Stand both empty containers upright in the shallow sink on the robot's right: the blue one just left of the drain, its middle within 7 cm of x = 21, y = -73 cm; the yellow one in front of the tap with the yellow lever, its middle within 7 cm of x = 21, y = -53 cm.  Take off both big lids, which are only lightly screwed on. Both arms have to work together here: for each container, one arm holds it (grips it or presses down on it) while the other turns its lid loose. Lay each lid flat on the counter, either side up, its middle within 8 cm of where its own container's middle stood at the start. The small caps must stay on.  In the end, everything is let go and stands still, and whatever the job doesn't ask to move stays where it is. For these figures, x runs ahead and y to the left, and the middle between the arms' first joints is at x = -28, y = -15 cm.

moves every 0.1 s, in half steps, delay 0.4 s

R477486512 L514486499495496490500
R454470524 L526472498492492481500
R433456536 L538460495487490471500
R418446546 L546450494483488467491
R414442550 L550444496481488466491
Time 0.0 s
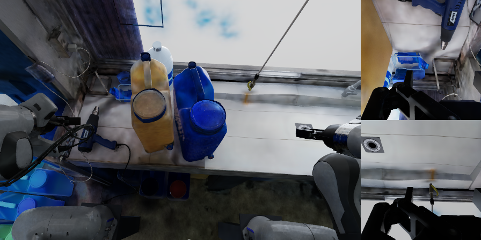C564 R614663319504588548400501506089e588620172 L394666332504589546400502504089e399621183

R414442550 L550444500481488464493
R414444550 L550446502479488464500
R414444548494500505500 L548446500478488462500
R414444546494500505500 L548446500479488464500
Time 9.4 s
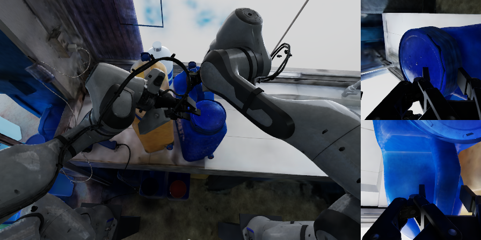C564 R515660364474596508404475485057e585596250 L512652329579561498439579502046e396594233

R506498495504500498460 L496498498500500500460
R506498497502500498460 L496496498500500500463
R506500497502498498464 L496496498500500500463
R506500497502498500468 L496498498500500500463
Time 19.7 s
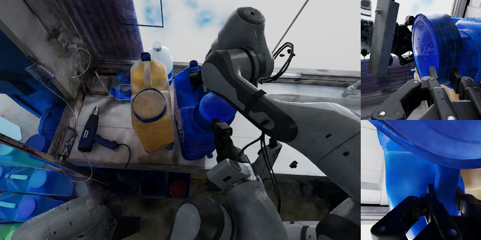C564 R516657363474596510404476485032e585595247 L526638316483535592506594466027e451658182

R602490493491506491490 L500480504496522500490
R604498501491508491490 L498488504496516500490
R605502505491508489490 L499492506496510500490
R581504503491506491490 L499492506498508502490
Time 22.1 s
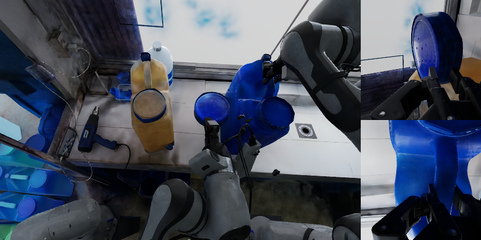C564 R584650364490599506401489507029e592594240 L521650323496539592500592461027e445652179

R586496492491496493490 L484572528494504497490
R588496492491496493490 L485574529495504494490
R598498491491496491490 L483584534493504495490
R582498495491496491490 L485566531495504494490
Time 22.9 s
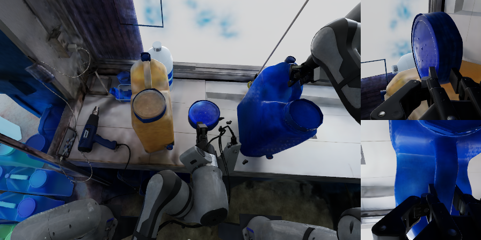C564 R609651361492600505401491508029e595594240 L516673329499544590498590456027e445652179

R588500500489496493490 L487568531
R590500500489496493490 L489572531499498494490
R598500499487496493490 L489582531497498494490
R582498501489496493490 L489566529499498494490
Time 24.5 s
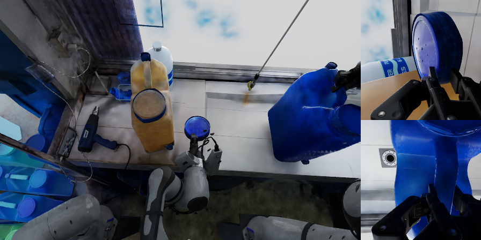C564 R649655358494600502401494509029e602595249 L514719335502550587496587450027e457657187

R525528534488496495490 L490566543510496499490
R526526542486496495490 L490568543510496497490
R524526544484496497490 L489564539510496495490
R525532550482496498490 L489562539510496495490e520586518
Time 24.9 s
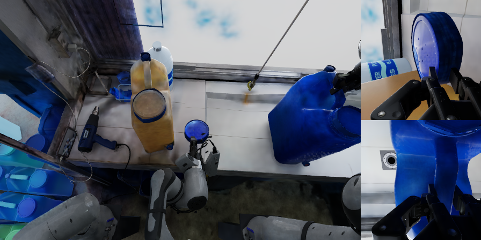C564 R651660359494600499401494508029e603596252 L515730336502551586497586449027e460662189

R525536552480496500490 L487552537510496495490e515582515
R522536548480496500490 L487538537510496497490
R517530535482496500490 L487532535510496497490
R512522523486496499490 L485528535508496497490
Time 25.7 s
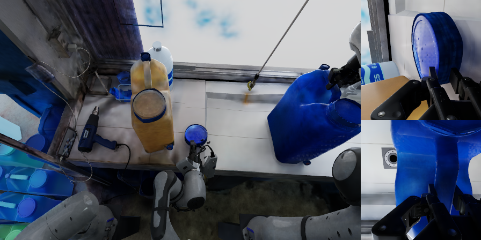C564 R655665369494600493400494508029e607602265 L515747338502550587497587451027e464676191

R506510499490496501490 L481516534506494495490
R504510500490496501490 L481520534506494497490
R504510500490496501490 L479518534506494497490e505546514
R504510500490496501490 L479512534506494497490
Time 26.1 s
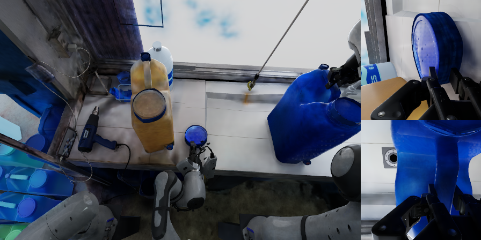C564 R655666370494599492400494508029e608603267 L516751338502549587497587451027e464678192

R504510500490496501490 L479510534506494497490
R504510498490496501490 L479510532506496497490
R504510498490496501490 L479510530504496498490
R504508498492498499490 L479510530504496498490
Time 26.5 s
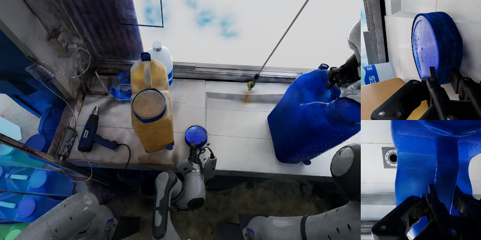C564 R655666370494599492400494508029e608603267 L516752338502549587497587451027e464680192

R504508496492498499490 L479508530504496500490
R504506496492498499490 L479508530504496500490
R504506496492498499490 L479508530504496500490
R504506496492498499490 L479508530504496500490
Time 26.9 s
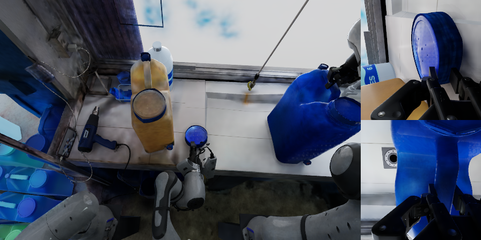C564 R655666370494599491400494507029e608603268 L516753338503548587498587452027e464681192

R504506496492498499490 L479508530504496500490
R503506494492498499490 L479508530
R503506494494498499490 L482508526
R504506496 L489504517
R504506496 L497502506
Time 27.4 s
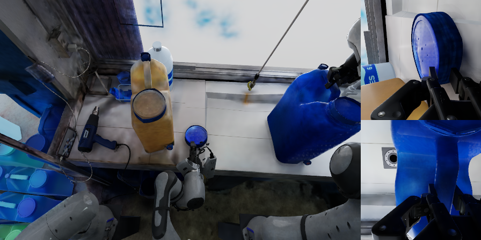C564 R655666370494599491400494507029e608603269 L516753338503548588499588452027e464682192

R504506496
R504506496
R504506496
R504502498496498498529 L500496500500498500514
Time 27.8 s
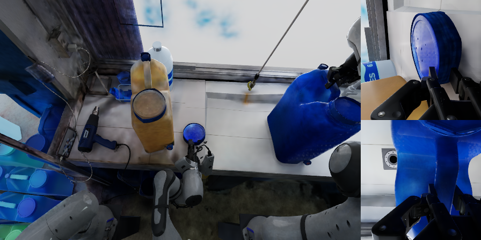C564 R655666370493599490400494507029e609604269 L513754342501547588499588453027e465684193

R502498498496498498529 L500492500500498500511
R502498500498500498529 L500490482500498500511
R502498500498500500528 L499492464498500500505
R500468498500500500520 L499472448
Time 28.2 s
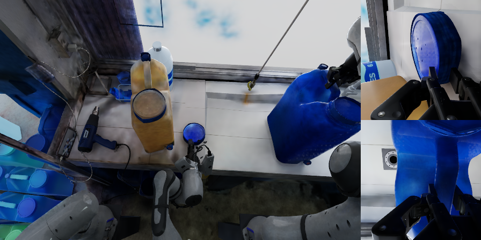C564 R655666370494599489400494507029e609604270 L513754342501547588499588453027e465684193

R499436494500500500512 L495446440
R483410491502500502500 L489406445
R467398491 L486374455496498500500e453418446
R439426493505500506500 L481368466492500501500
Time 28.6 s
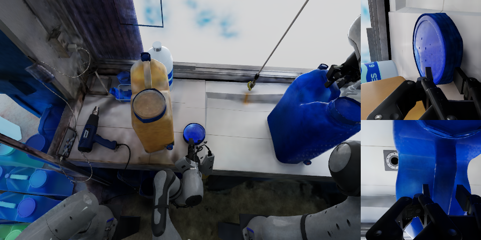C564 R655664370494599488400495506051e609604270 L514753341502546589499589454038e464684192

R417458495507502507500 L477376472488502503500
R400484499507504509500 L474390476486504503500
R416504500505504510500 L474428480486502503500
R409512494505504512500 L476432480486504503500
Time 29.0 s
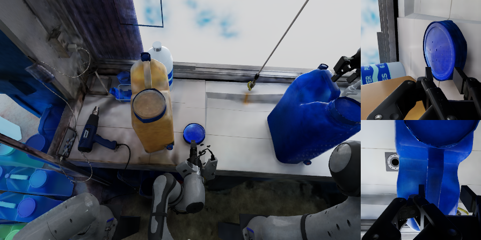C564 R653651367494599488400495506058e609604269 L516741336505544590498590456038e459681187

R403514489507506513500 L480428480486506503500
R390514488509506513500 L482412480488510503500
R413514490509506511500 L484430479490508503500
R409514492511506511500 L482430478488508503500
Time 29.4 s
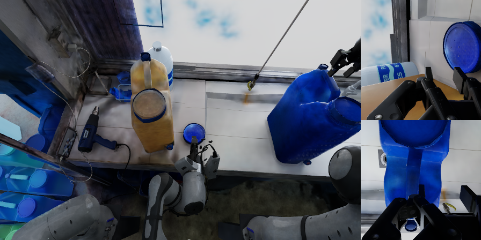C564 R643644367493599490400494504058e606602267 L516725335507545589497589455038e457670184

R405516492513506511500 L484428477488510503500
R393516494513508513500 L484414479488510503500
R413518494511508511500 L484436481488508503500
R409516492511508511500 L482438482488508503500
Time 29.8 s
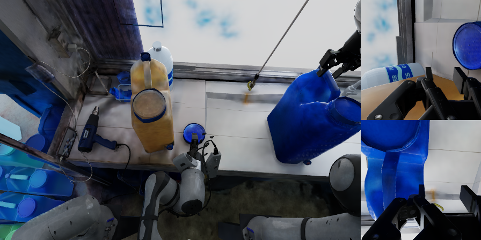C564 R632643366490599491401490503058e603600262 L515714334509547588495588453038e454660184

R407516492511508511500 L480438482486508503500
R395516493513508513500 L482424482486510505500
R415518494511508511500 L482446482486508505500
R411516492511508511500 L482446480484508505500
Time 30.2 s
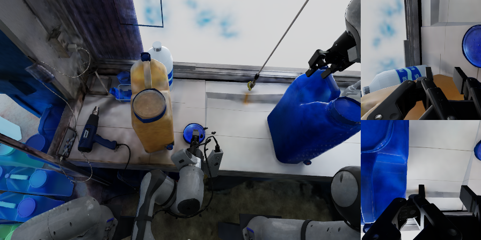C564 R620642365487599494401487503058e600597256 L516701333513548587493588453038e450651183

R407516490511508513500 L482444482484508505500
R395514491511508515500 L482430482484510505500
R417516493511508513500 L482452484486508503500
R415516492511508511500 L484450483486508503500
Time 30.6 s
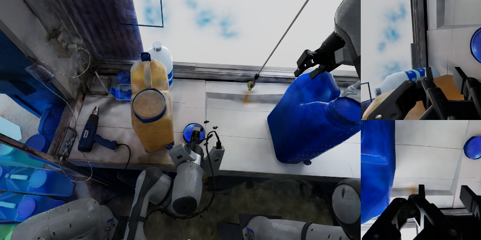C564 R607641364484599497401484502058e597596251 L516688332518549585490587452038e445642183

R411516492511508513500 L485448485484510505500
R397514491511508515500 L485434485485512507500
R417516493509508513500 L487452487486510505500e458458506
R415516494509510511500 L485450487486512505500e451450510
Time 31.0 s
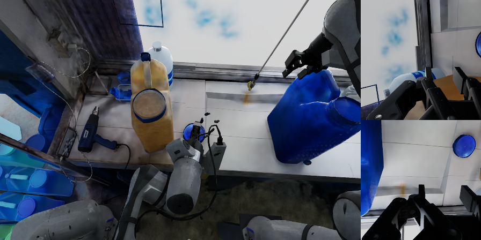C564 R597640363481598500402481501058e596595247 L516677331521550584488586451038e440637183

R411514494509510513500 L481448490486516505500
R399514493511510515500 L477434490484520505500
R419516493509508513500 L481454490484516505500
R417516493509508513500 L473462492482522506500
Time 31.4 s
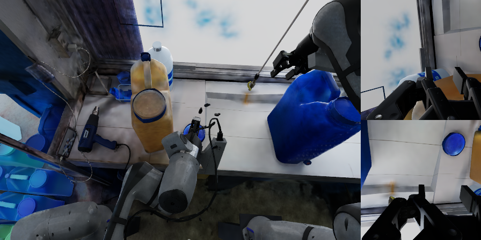C564 R585639362478598503402478500058e594594243 L514666330524552582485585450038e435632183

R413516496507510513500 L464468497484526505500
R399516497507510513500 L452462498485532507500
R419518497507510511500 L460482498485526507500
R416518500507510511500 L454500498485528507500
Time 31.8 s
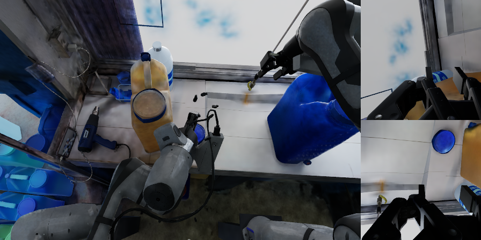C564 R574638361475597506403475499058e592594240 L512654330530553579481585451038e428627184

R414518502507510513500 L450510500487530507500
R402518503507510513500 L440508501487534509500
R424518501505508512500 L454514500489528507500
R420520503503508512500 L454518498486530505500
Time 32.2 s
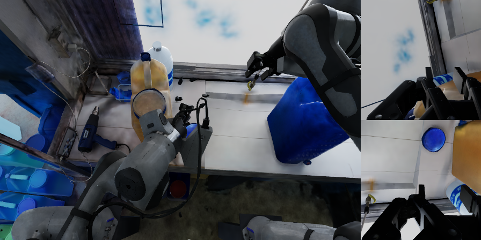C564 R562637361473596508404473499058e591594238 L506644331538555574474584452038e418619187

R416520508503510512500 L452520498489532507500
R403520513503510512500 L442518499489536507500
R421522511503510512500 L457522496488528505500
R415524516503508510500 L457522496488530505500
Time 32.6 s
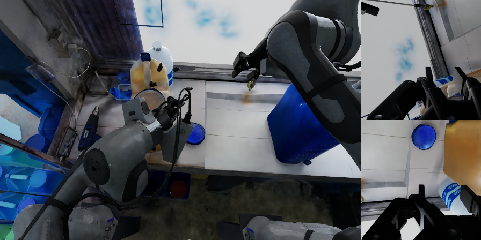C564 R551637361472595511404472498058e590594237 L498640332547556568467583455038e406613191

R413522520501508510500 L455520494488532505500
R402522525501508510500 L446516497488538505500
R422520523501508510500 L459518494488530503500
R418520527501508508500 L459520494490532503500
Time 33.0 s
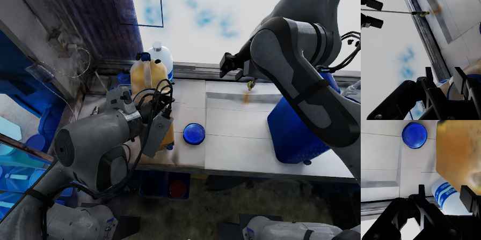C564 R540638361470595512405470498058e589594238 L490638334554558561460582459038e396610196

R416520532501508506500 L459520492490534503500
R405520535501508506500 L451520492490538503500
R422520531500508504500 L463518491490530503500
R421520533500508504500 L463522493492532501500
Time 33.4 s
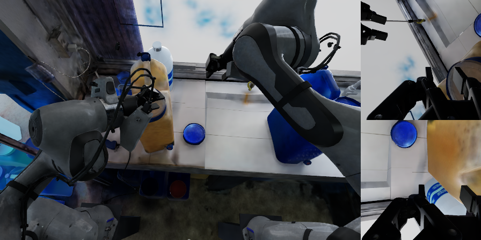C564 R528639362468594513405468498058e587594241 L481637336561559553453581463038e388609199

R417522536500508504500 L461530493492536503500
R405520539500508504500 L453534496492540501500
R421520533500508504500 L466532497492532501500
R417522534500508504500 L464538501492532501506
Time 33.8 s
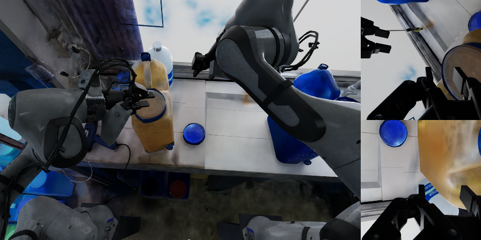C564 R517640363467594512405467498058e586595246 L473637337567560544449580469038e383608201

R413522534500508504500 L464548501494536503506
R401522535500508504500 L456554504494540503500
R416520530500506504500 L468550503492532503500
R411524532500504504500 L466552505492532503500
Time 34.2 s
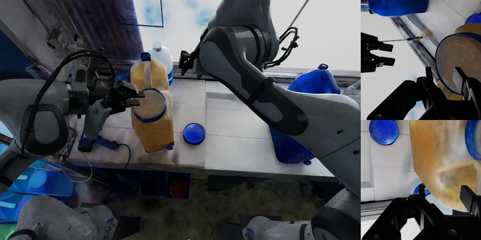C564 R505641366467594513405467498058e583597254 L465638339574558534447582478039e377608205

R407524534500500504500 L464554503492536503500
R401526535500498504500 L458556504492538503500
R414524530 L464550503492532503500
R422526525498496504500 L482542500492524505500
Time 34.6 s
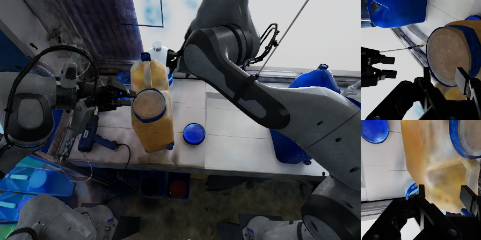C564 R496642368468594513405468498058e581599260 L458641340579556526446583486044e374607209

R432526522498494502500 L499534494491518507500
R437524518498494502500 L509528489491514507500
R443524513496492500500 L509528487491512507500
R449522509496494500500 L507528485491510507500
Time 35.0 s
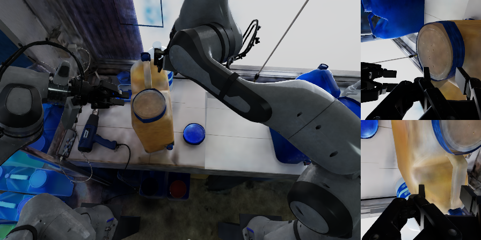C564 R485643372467593513406467495058e577603267 L451645342582554517446584493044e372605214

R454522506498494500500 L507528485491510507500
R458520506498494500500 L507528483491510507500
R462520503498494500500 L507528483491510507500
R462520501498494500500 L507528483491510507500
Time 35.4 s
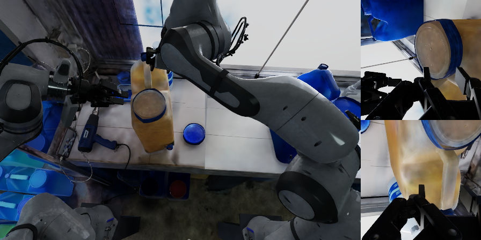C564 R478645374465593511406466491058e573608274 L451645343583554515446584495044e372604216

R462522501498494500500 L507528483491510507500
R468522499 L507528483491510507500
R472522497 L505524490490508505500
R478520496 L504516496492504503500
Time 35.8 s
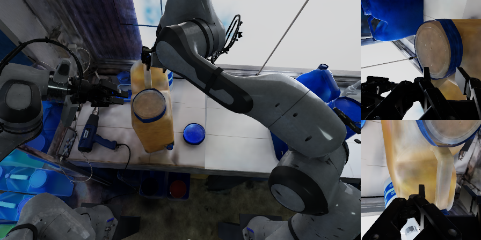C564 R475645376465593511407466489058e571611277 L451645343582555515446584495044e372604216

R481520494 L502508500
R481518494
R481520494
R481520494
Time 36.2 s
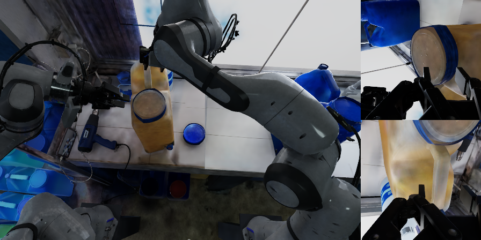C564 R473645376464593510407465488058e569613278 L451648341582557510443582495044e372604217

R481520494
R481520492
R483520491
R483520491
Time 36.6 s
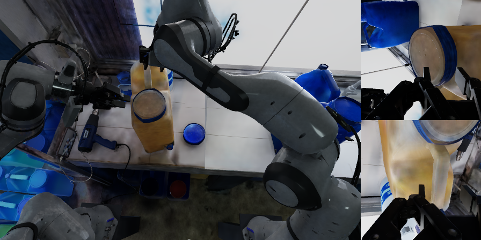C564 R473645376464593510407465488058e569613279 L452649341581557509443582495044e372603218

R483520491
R483520491
R474544500500500498500 L508516501
R469564509500504498500 L516530505
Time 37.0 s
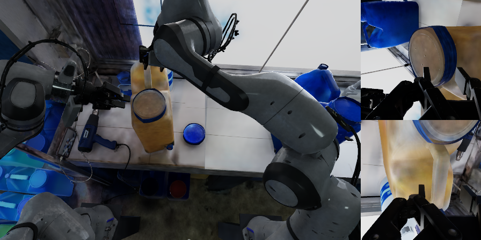C564 R473645377464593510407465488058e569613279 L452649341581557509443582494044e372603219

R469566511 L517534507
R469566515500506500500 L521536508
R473560514500508500500 L519532510
R475554512502508500500 L519526512506498497500
R479542508502508500500 L517520511506496495500
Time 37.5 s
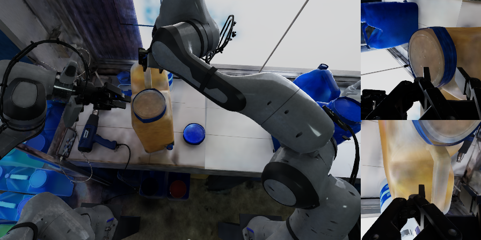C564 R471648376465593509407466487058e568614280 L452650341581558508443582493044e372603219

R480538506504508500500 L515516511508496495500
R482534504504506500500 L513514511508496495500
R484534503504506500500 L513512509508496495500
R484536503504506500500 L513512509506496497500
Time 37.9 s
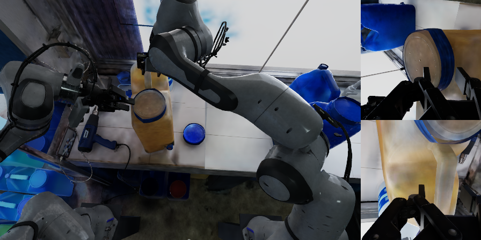C564 R469655378465593508407466488058e567616282 L455654341581559506441581492044e373602221

R484538503504506500500 L513512509506496497500
R484538503502506500500 L515512509506496497500
R486532503502506500500 L513512509506496497500
R490526503502506500500 L511510509508496497500
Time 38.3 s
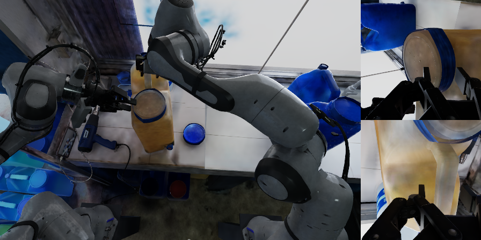C564 R467658379465593508407466488058e566617282 L456655341581559506442581492044e373602222

R490522503504508500500 L509510509508496497500
R490518503504508502500 L507508507508496497500
R490518501504506500500 L507508507506496497500
R492518501504506500500 L507508507506496497500
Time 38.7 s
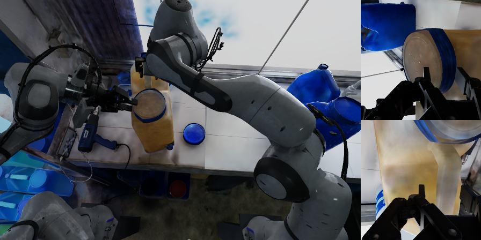C564 R467660379465593507407466488058e566618283 L457656342581559506442581492044e373602223

R494518499502506500500 L507508507506496497500
R494518501502506500500 L507508507506496497500
R494518501502506500500 L507508507506496497500
R494518499502506500500 L507508505506498497500
